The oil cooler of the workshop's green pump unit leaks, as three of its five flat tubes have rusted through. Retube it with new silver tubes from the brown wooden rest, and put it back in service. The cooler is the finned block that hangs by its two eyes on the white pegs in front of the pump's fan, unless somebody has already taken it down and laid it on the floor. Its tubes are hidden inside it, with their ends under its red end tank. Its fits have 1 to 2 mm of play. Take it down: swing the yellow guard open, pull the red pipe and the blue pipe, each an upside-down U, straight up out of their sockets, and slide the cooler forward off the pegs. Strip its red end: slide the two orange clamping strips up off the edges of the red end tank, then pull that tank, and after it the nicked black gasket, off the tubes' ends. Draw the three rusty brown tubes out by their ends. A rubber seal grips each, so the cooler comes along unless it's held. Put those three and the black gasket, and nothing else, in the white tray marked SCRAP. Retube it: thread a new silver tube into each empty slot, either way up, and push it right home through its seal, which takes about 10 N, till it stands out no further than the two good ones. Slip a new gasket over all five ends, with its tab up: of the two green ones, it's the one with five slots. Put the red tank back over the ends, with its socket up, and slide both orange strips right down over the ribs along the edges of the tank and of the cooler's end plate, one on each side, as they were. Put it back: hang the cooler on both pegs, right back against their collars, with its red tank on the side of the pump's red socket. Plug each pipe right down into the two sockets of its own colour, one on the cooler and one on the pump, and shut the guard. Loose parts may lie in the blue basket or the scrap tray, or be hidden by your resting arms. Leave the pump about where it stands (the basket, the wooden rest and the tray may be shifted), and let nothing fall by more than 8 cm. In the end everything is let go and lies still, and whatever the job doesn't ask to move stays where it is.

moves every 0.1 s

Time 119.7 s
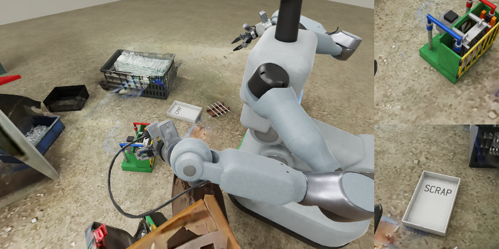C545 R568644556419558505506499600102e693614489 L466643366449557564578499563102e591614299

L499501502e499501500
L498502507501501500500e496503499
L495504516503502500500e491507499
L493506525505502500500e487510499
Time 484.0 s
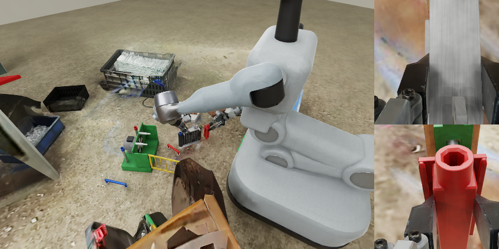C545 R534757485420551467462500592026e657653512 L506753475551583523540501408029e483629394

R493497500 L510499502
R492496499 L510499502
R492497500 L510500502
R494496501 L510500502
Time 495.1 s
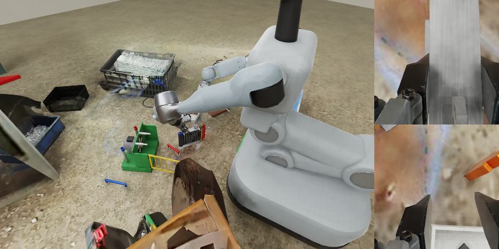C545 R511749515469587461406477524033e618647538 L506753475551583523540501408029e483629394

R489500508506493498500 L510500502
R489501508506493497500 L510499502
R488500508506493497500 L510499502
R488500508506493498500e476495504 L510500502
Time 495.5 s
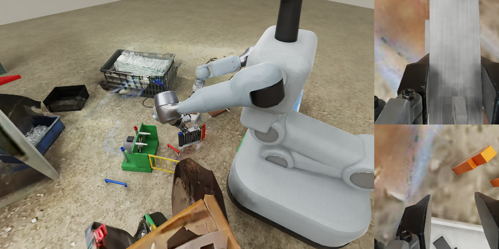C545 R507748517475590465403478514033e610648538 L506753475551583523540501408029e483629394

R489501508506493498500e478494504 L510500502
R489501508506492497500 L510499502
R488501507506492497500 L510499502
R488501508506493497500 L510500502
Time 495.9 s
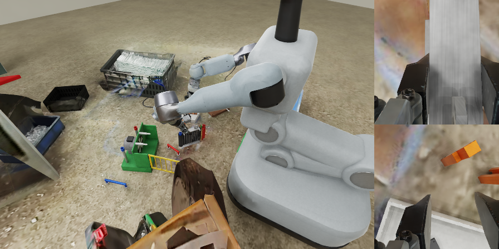C545 R501748519482594471402481499033e600646538 L506753475551583523540501408029e483629394

R491501507505494497500 L510500502
R490501506506493497500 L510499502
R489501506507492497500 L510499502
R486500504507492498500 L510500502
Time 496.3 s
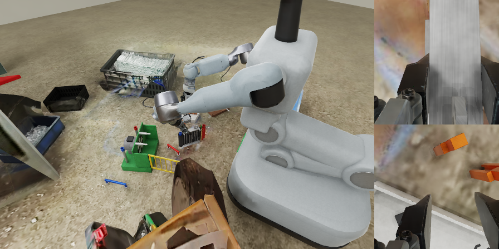C545 R496748520488597477402484486033e591645537 L506753475551583523540501408029e483629394

R490500505505494498500 L510500502
R491501503505494497500 L510499502
R490502503507492497500 L510499502
R487500499507491497500 L510500502
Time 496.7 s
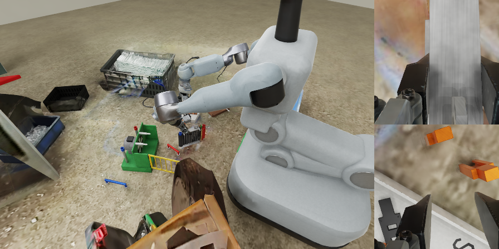C545 R491748521492598483404488476033e583644535 L506753475551583523540501408029e483629394

R491500501505494498500 L510500502
R493501500504495498500e483492498 L510499502
R495502499505495497500e483492497 L510499502
R492501496505494498500 L510500502
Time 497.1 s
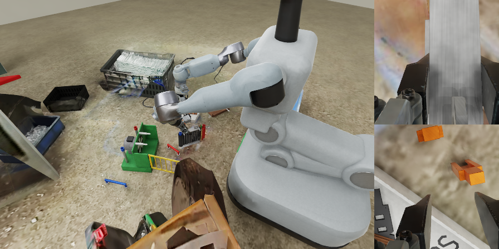C545 R487747519496599489406493467033e575642533 L506753475551583523540501408029e483629394

R493501497505495498500 L510500502
R495502500504496498500 L510499502
R496501499503497499500 L510499502
R498503501503498499500 L510500502
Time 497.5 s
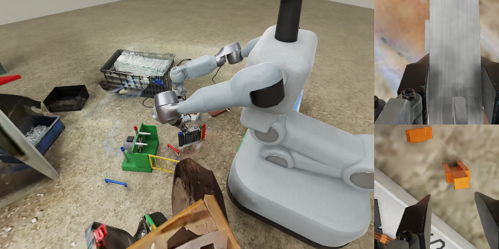C545 R484747517498600495409496460033e570641530 L506753475551583523540501408029e483629394

R499506501502498498500e491495498 L510500502
R499507500e491495498 L510499502
R499506503502499499500 L510499502
R500506503 L510500502
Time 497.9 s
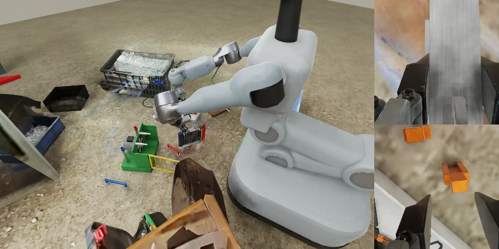C545 R483749516500600496410498457033e567640529 L506753475551583523540501408029e483629394

R499505501502499500500 L510500502
R499505502502499499500 L510499502
R500505500501499499500 L510499502
R499505501501499499500 L510500502
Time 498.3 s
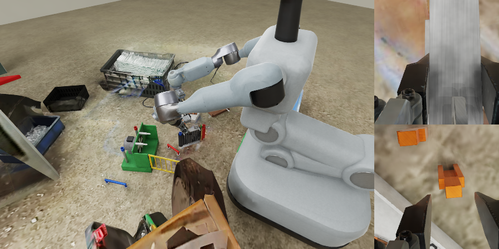C545 R482751515500600498410499456033e565641527 L506753475551583523540501408029e483629394

R500506503502499499500 L510500502
R499505501 L510499502
R499505501501499500500 L510499502
R499505502502499500500e494496498 L510500502
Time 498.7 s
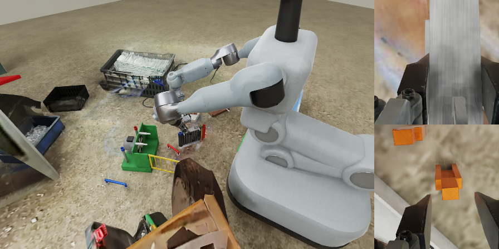C545 R481753515500600499411500454033e563641525 L506753475551583523540501408029e483629394

R500505502502499499500e493496498 L510500502
R500503502 L510499502
R501502503 L510499502
R502501503 L510500502
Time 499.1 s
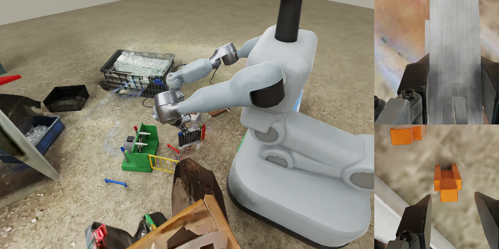C545 R481753515501600500412501453033e562640525 L506753475551583523540501408029e483629394

R502501502 L510500502
R501501502 L510499502
R501501502 L510499502
R501501502 L510500502
L510500502
L510499502
L510499502
L510500502
L510500502
L510499502
R500503500 L510499502
R500506501 L510500502
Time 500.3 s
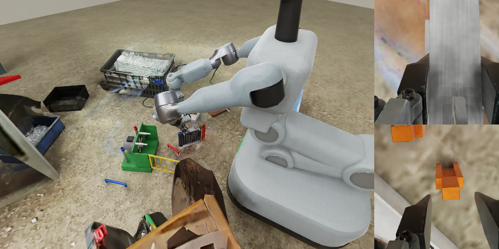C545 R481754516501600501412501453033e562640525 L506753475551583523540501408029e483629394

R501507501 L510500502
R502507501 L510499502
R501507501 L510499502
R501506500 L510500502
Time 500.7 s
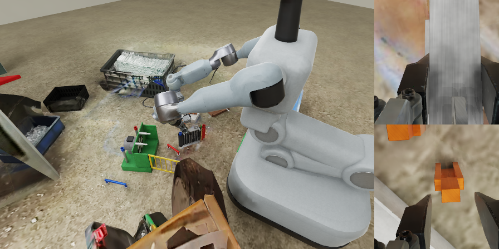C545 R481756516501600501412501453033e561641524 L506753475551583523540501408029e483629394

R502506500 L510500502
R502505500 L510499502
R501505500 L510499502
R501505500 L510500502
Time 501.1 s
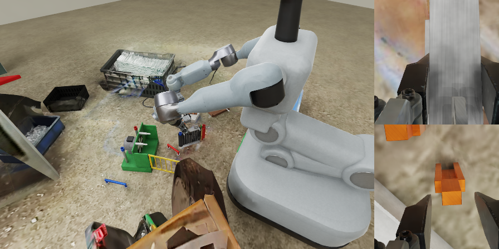C545 R481757516501600501412501453033e561641523 L506753475551583523540501408029e483629394

R502506500 L510500502
R502506500 L510499502
R501506499 L510499502
R501506499 L510500502
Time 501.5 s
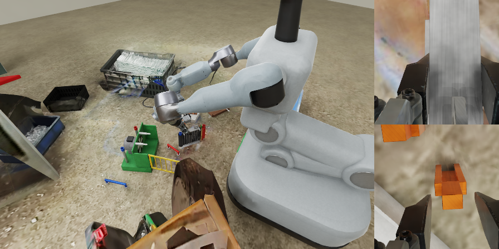C545 R481759516501600501412501453033e560642521 L506753475551583523540501408029e483629394

R502507500 L510500502
R502505500 L510499502
R502503500501500500467 L510499502
R501501499500500500467 L510500502
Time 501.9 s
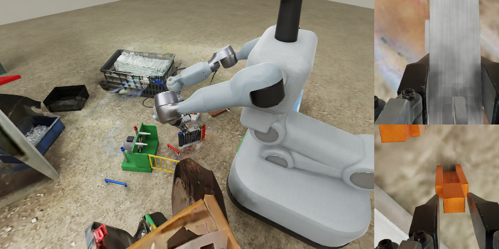C545 R481761516501600501412501453018e560642521 L506753475551583523540501408029e483629394

R501501499500500500479 L510500502
R501501500500500500488 L510499502
R501501500500500500488 L510499502
R501501500500500500488 L510500502
L510500502
L510499502
L510499502
L510500502
L510500502
L510499502
L510499502
L510500502
L510500502
L510499502
L510499502
L510500502
L510500502
R501495500 L510499502
R501489500 L510499502
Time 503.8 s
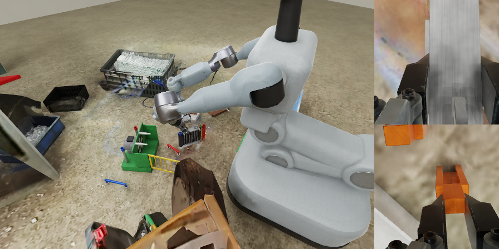C545 R482760517501600501412502453014e561642522 L506753475551583523540501408029e483629394

R499483499 L510500502
R495480497 L510500502
R493479498 L510499502
R493485498 L510499502
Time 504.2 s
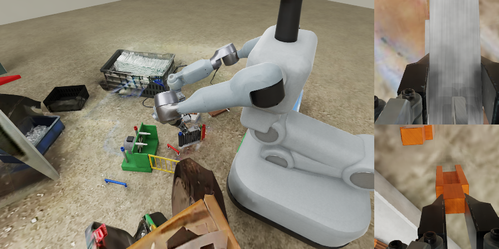C545 R483755516502600501412502453014e563641525 L506753475551583523540501408029e483629394

R494485498 L510500502
R497483498500501501490 L510500502
R496480498 L510499502
R496480497 L510499502
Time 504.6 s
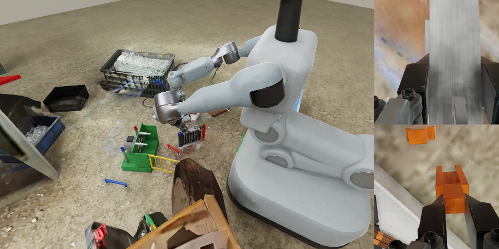C545 R484750516502600501411502454014e564639528 L506753475551583523540501408029e483629394

R496480496e499486511 L510500502
R496480498e499485511 L510500502
R496480499500500501490 L510499502
R498483498 L510499502
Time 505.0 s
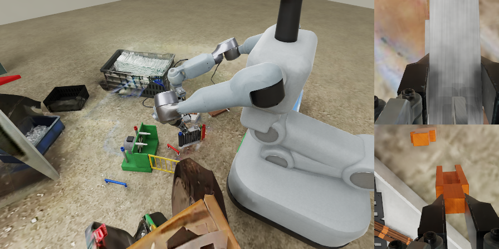C545 R484745515502600501411502455014e565635531 L506753475551583523540501408029e483629394

R498483497 L510500502
R498482497 L510500502
R499481496e500485510 L510499502
R499481496e499483510 L510499502
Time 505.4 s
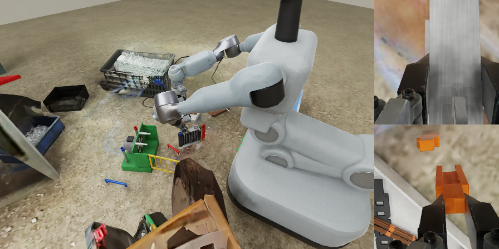C545 R486739514502600500410502456014e567632534 L506753475551583523540501408029e483629394

R499481497501500501490 L510500502
R500482496 L510500502
R500482495 L510499502
R499484497e499484508 L510499502
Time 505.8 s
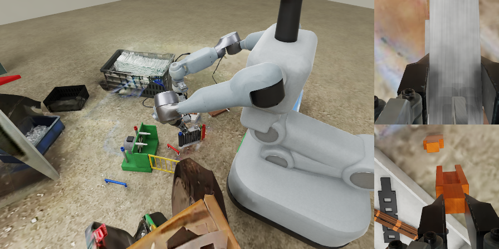C545 R488734512502600501410502456014e568629537 L506753475551583523540501408029e483629394

R501486495500501501490e499483508 L510500502
R504487495 L510500502
R507488492 L510499502
R507488491 L510499502
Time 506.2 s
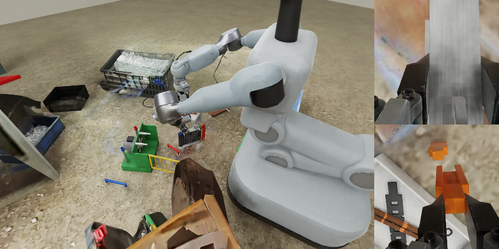C545 R490731511502600501410502457014e569625540 L506753475551583523540501408029e483629394

R507488491e503486508 L510500502
R506488491499500501490e501483508 L510500502
R506487493 L510499502
R505490495 L510499502
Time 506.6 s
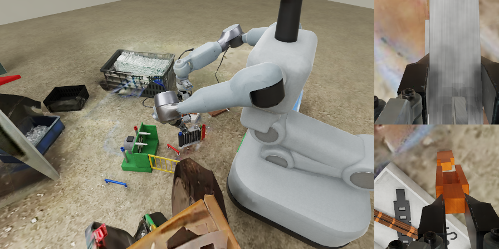C545 R494728507501600501409501458014e571621543 L506753475551583523540501408029e483629394

R506493492 L510500502
R507494491500501501490e500488505 L510500502
R509495491e500486505 L510499502
R509494492 L510499502
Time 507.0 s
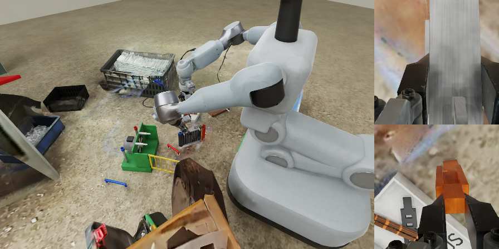C545 R499727504501600501409501459014e572618544 L506753475551583523540501408029e483629394

R509495491 L510500502
R509495490 L510500502
R509496490 L510499502
R508496492e499490503 L510499502
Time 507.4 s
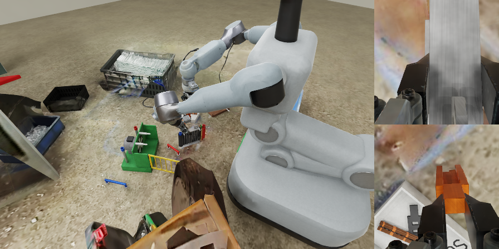C545 R502726501501600501409501459014e574618546 L506753475551583523540501408029e483629394

R509497492500500500490e498488503 L510500502
R508496493 L510500502
R509497491 L510499502
R509497490 L510499502
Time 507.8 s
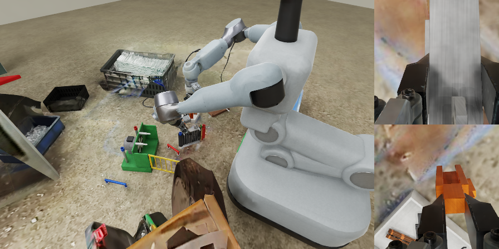C545 R508726498501600501409501460014e574615547 L506753475551583523540501408029e483629394

R510497491500500501490 L510500502
R511498490 L510500502
R511498490499500500490e500492502 L510499502
R508498491e498491501 L510499502
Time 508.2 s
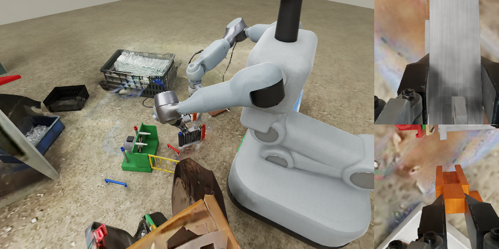C545 R513726494501600500408501460014e576614547 L506753475551583523540501408029e483629394

R506496494 L510500502
R507497493 L510500502
R508497492 L510499502
R507498493500501501490 L510499502
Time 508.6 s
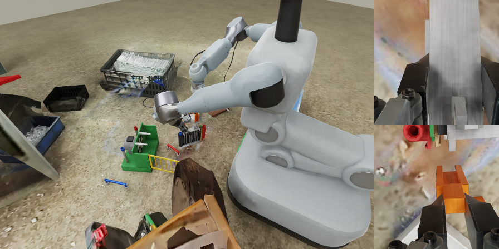C545 R516726492501600500408501461014e577614548 L506753475551583523540501408029e483629394

R506498493 L510500502
R506498494 L510500502
R505498494 L510499502
R504499495e497496500 L510499502
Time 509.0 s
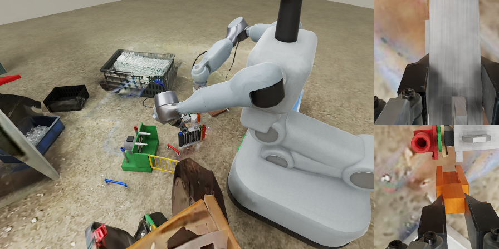C545 R520726489501600500408501462014e578614548 L506753475551583523540501408029e483629394

R504499495e497495500 L510500502
R502497496 L510500502
R500496497 L510499502
R498499498 L510499502
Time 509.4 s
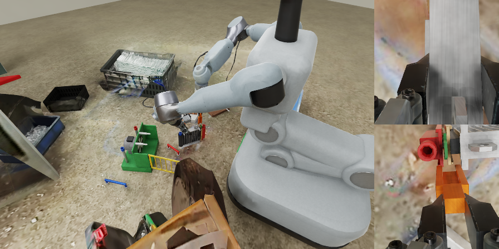C545 R521726488501600500408501461014e577613548 L506753475551583523540501408029e483629394

R498501499 L510500502
R499502499 L510500502
R499503499 L510499502
R498503499 L510499502
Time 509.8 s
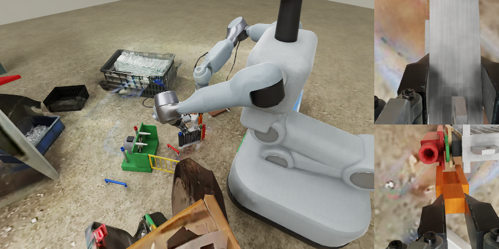C545 R522727488501600500408501461014e577614548 L506753475551583523540501408029e483629394

R498503499 L510500502
R498503499 L510500502
R498504499 L510499502
R497502499 L510499502
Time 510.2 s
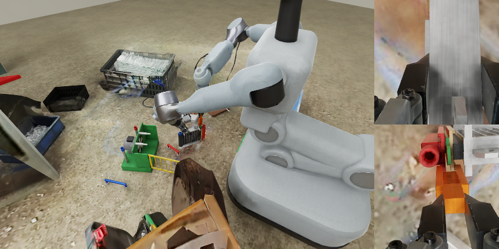C545 R522729488501600500408501461014e577615548 L506753475551583523540501408029e483629394

R497502500 L510500502
R497502500 L510500502
R497502499 L510499502
R497500499 L510499502
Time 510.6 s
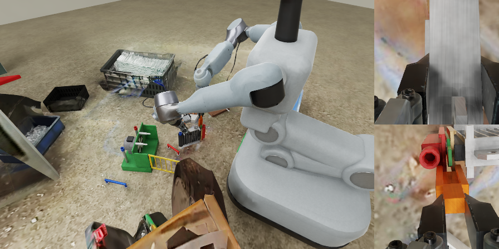C545 R523730488501600500408501462014e577615548 L506753475551583523540501408029e483629394

R496499500 L510500502
R497498500 L510500502
R497498500 L510499502
R497498500 L510499502
R497498500 L510500502
R497498500 L510500502
R497498500 L510499502
R498499500 L510499502
L510500502
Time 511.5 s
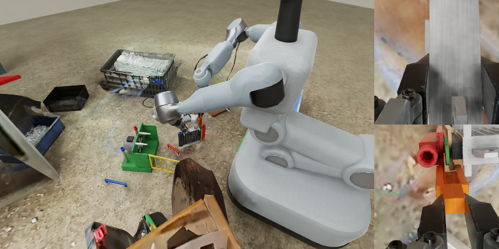C545 R522730488501600500408501461014e577615548 L506753475551583523540501408029e483629394

L510500502
L510499502
L510499502
R500500501 L510500502
R500501503 L510500502
R500501503 L510499502
R500500503 L510499502
R500500502 L510500502
R500500502 L510500502
R500500502 L510499502
R500500502 L510499502
L510500502
L510500502
L510499502
L510499502
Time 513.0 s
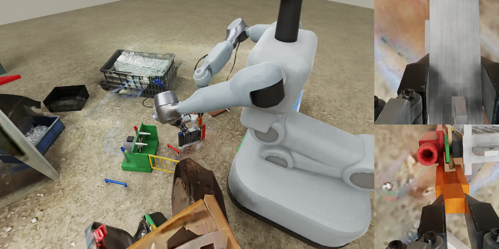C545 R522730488500600500408500461014e577615548 L506753475551583523540501408029e483629394

L510500502
L510500502
L510499502
R499500505 L510499502
R497500509501500500490 L510499502
R497504508 L510500502
R499508504 L510500502
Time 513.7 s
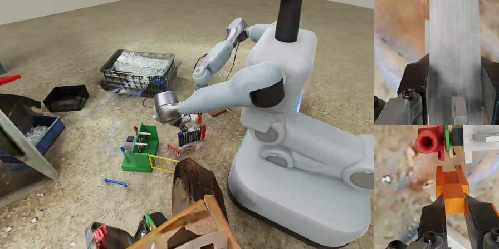C545 R521731491500600501408501461014e578615548 L506753475551583523540501408029e483629394

R501508500 L510499502
R502506497 L510499502
R501503495 L510500502
R502502495 L510500502
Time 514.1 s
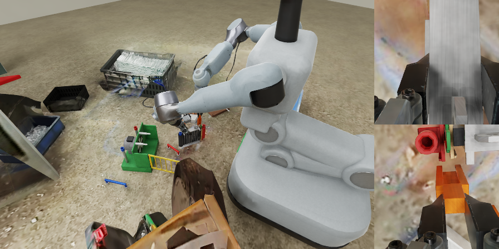C545 R521732491500600501408501461014e577615548 L506753475551583523540501408029e483629394

R502502495 L510499502
R503502495 L510499502
R504501499 L510500502
R504500503 L510500502
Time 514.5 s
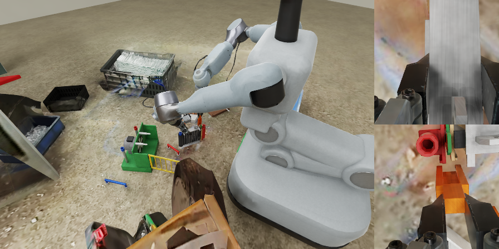C545 R521733491500600501408501461014e577616548 L506753475551583523540501408029e483629394

R509500505 L510499502
R513499504 L510499502
R515499503 L510500502
R515499503 L510500502
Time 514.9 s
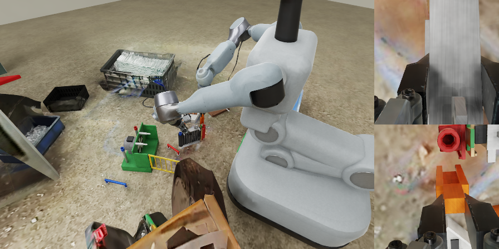C545 R525733493501600501408501461014e581614550 L506753475551583523540501408029e483629394

R515499502 L510499502
R515499502 L510499502
R514499497 L510500502
R513499492 L510500502
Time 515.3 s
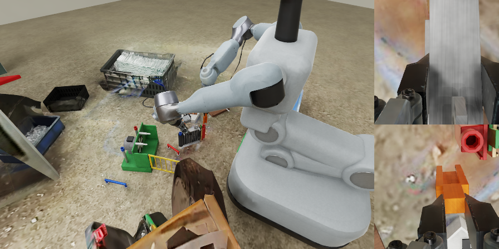C545 R531732494500600501408501462014e586613552 L506753475551583523540501408029e483629394

R510500490 L510499502
R509501488 L510499502
R508501486 L510500502
R506501486 L510500502
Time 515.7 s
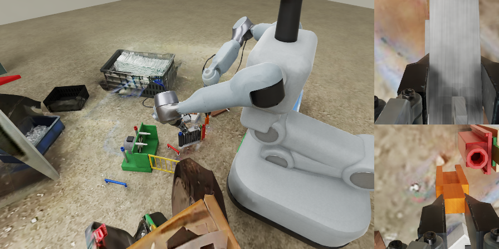C545 R534732491500600501408501462014e586614551 L506753475551583523540501408029e483629394

R504501489 L510499502
R503501491 L510499502
R501501493 L510500502
R500501494 L510500502
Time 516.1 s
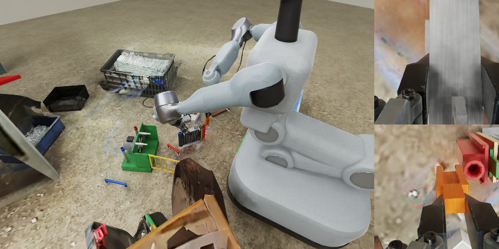C545 R534732488500600501408500461014e585615551 L506753475551583523540501408029e483629394

R499501496 L510499502
R498501496 L510499502
R501499499 L510500502
R505496502e510502503 L510500502
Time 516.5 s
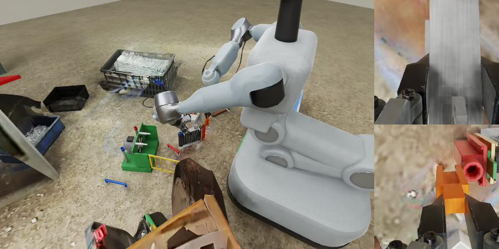C545 R534732489500600501408501461014e584615551 L506753475551583523540501408029e483629394

R502495507e512500504 L510499502
R498495508 L510499502
R495496510 L510500502
R496497508 L510500502
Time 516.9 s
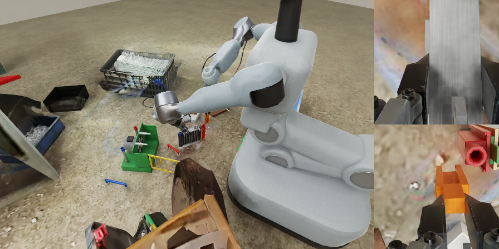C545 R533730492500600501408501461014e587614552 L506753475551583523540501408029e483629394

R494498502 L510499502
R491499497 L510499502
R488499496 L510500502
R490499497 L510500502
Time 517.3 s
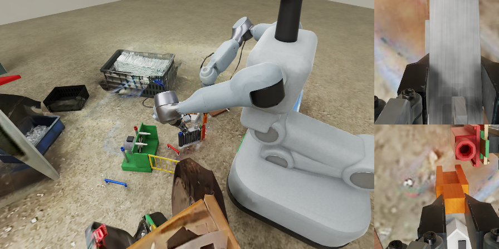C545 R530730492500600501408501461014e586614551 L506753475551583523540501408029e483629394

R492499497 L510499502
R492499496 L510499502
R493500495 L510500502
R493500496 L510500502
